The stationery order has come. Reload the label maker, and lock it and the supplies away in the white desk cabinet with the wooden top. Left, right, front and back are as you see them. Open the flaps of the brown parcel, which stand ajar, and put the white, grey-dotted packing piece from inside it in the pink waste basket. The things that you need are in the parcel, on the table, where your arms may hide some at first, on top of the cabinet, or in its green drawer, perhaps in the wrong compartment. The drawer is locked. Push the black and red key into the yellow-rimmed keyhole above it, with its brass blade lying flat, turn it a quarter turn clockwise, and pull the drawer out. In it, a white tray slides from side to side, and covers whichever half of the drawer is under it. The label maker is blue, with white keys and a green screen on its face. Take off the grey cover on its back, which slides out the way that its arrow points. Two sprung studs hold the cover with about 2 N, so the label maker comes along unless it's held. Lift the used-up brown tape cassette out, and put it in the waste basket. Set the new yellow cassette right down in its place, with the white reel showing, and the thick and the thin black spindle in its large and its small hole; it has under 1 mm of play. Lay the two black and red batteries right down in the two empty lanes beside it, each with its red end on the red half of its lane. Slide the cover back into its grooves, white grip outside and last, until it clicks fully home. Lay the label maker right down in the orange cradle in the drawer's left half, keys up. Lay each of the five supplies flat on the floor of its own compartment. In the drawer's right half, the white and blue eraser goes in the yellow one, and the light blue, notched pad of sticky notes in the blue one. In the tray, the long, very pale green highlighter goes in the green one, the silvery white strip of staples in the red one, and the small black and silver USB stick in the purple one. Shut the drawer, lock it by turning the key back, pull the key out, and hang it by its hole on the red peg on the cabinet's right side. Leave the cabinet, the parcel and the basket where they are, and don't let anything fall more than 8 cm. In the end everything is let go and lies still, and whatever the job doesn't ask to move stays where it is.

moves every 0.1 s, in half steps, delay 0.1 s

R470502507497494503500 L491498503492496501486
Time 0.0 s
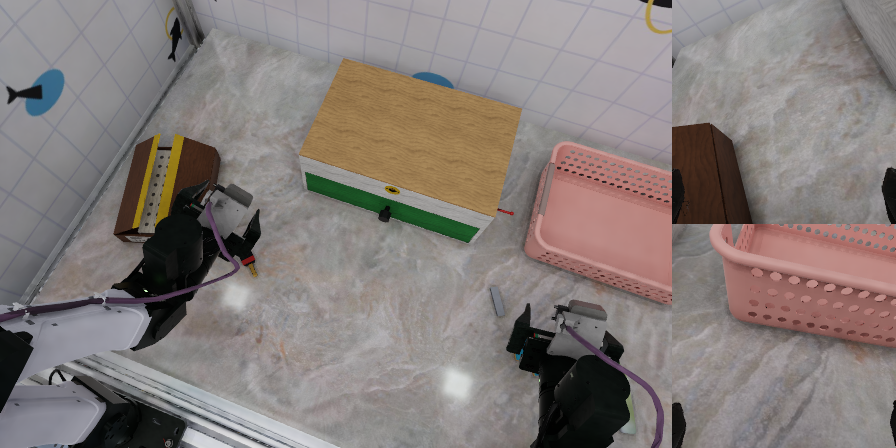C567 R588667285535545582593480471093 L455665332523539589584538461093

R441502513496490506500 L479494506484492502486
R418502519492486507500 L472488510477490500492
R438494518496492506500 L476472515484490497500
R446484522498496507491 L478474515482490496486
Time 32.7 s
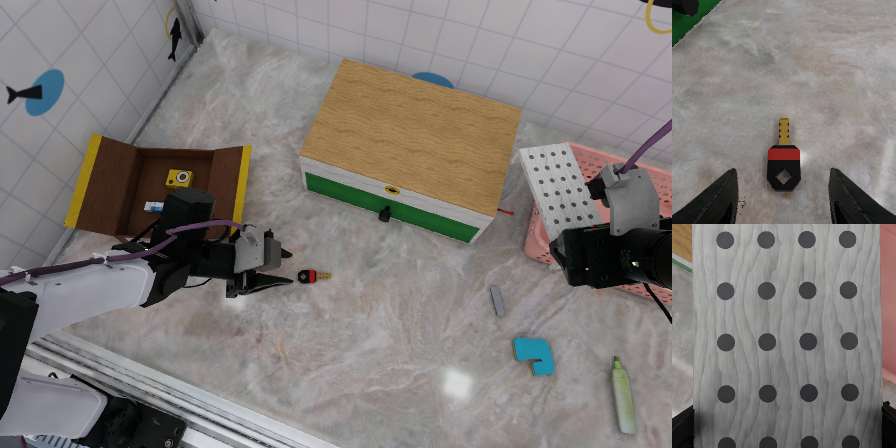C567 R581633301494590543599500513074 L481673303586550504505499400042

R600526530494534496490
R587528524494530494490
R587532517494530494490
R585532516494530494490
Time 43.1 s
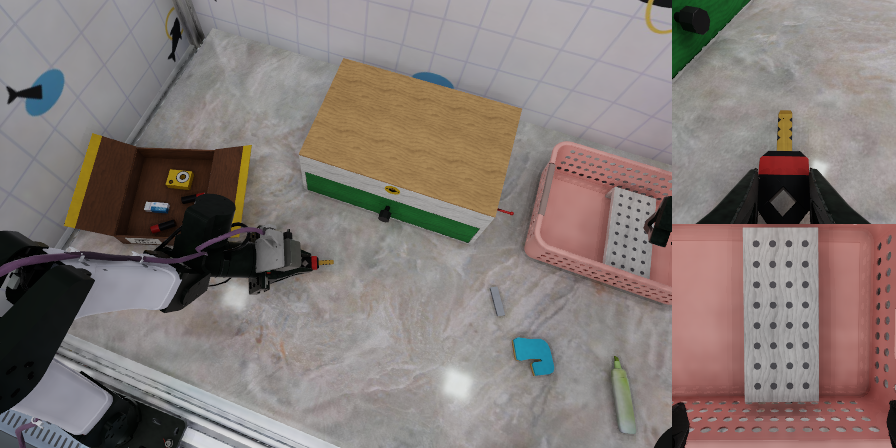C567 R627648311516592536594498465090 L489676306588547512509508401023

R501494502 L541438524491458512490
R501494502 L538442535491450512490
R501494502 L537442538493446509490
R501494502 L537438538496442506490
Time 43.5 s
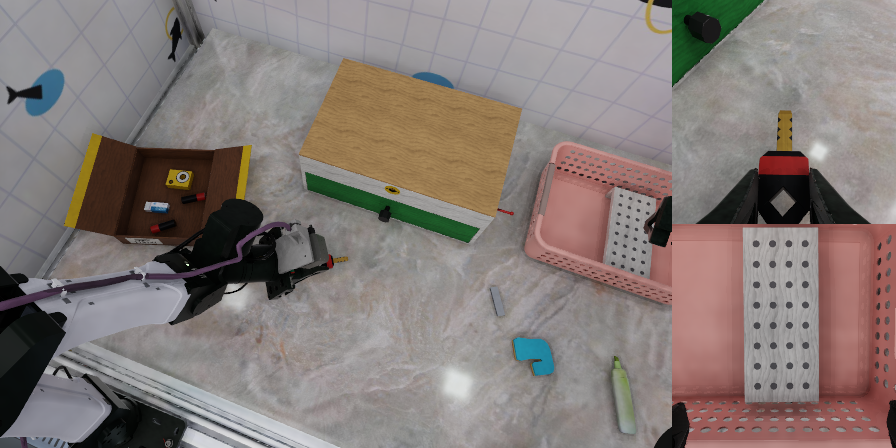C567 R627648311516592536594498465090 L496672306577559524528502404023

R501494502 L537432538499440503490
R501494502 L538426539504438499490
R500496500 L538422541507436495490
L537422542510436492490
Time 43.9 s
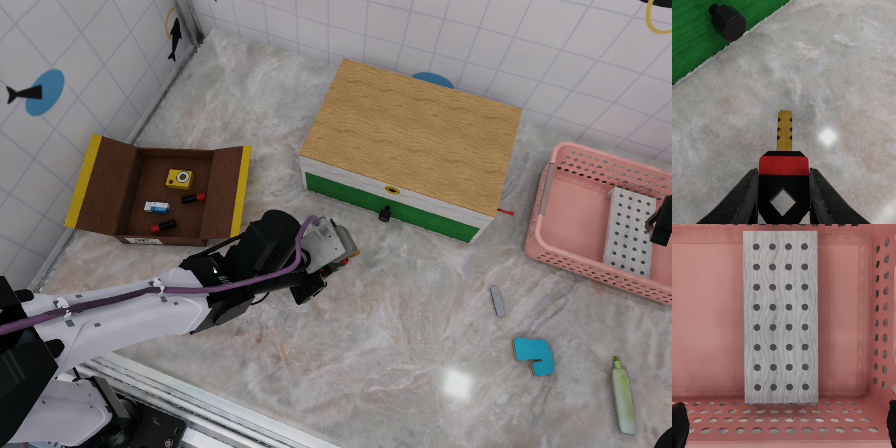C567 R627647311516591537594498465090 L503670307564566539551502414023

L537426542513436489490
L534436541514434486490
L533444539514434486490
L533444537517436481490
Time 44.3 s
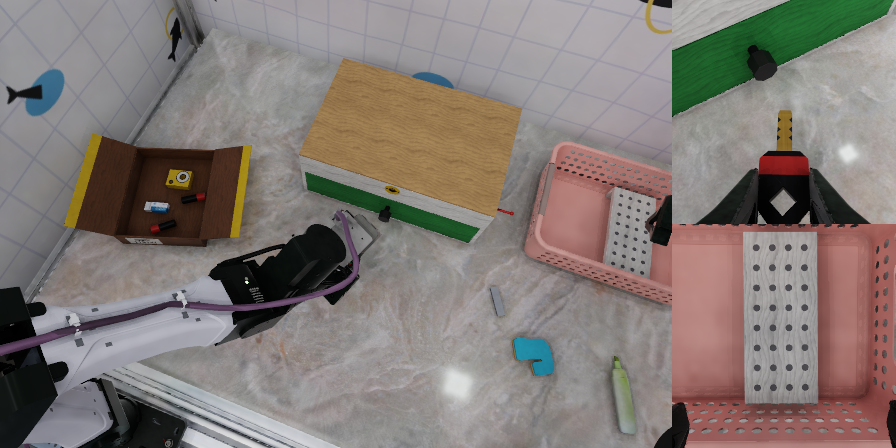C567 R627647311516591537594498465090 L508666309553565555570504428023

L533436537521438475490
L532436542522442473490
L528440543522448473490
L523444539519458476490
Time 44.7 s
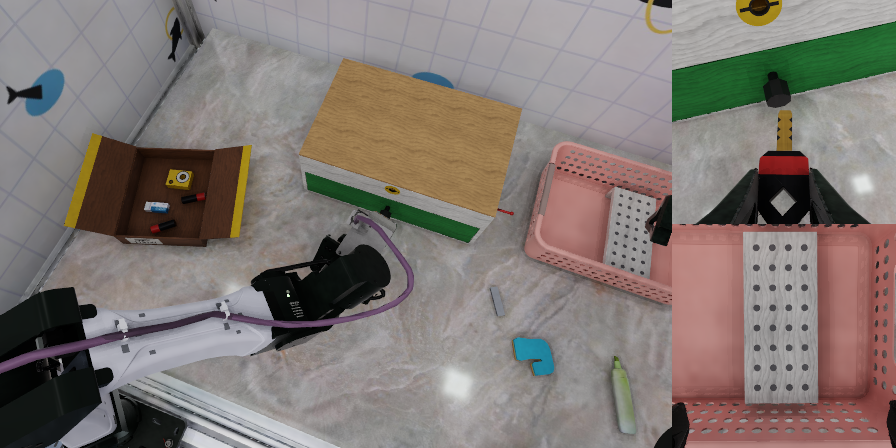C567 R627647311516591537594498465090 L515663312537559572587505451023

L515448535517470481490
L514452531513480484490
L515456531512488487490
L517460530510490488490
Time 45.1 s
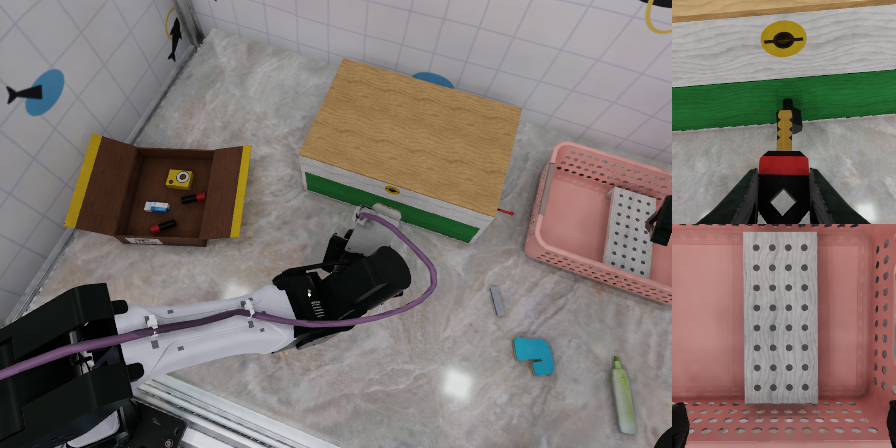C567 R627647311516591537594498465090 L516662316531555578592503461023

L519462529510492488490
L519460529510492488490
L516460526510494488490
L511458524510494488490
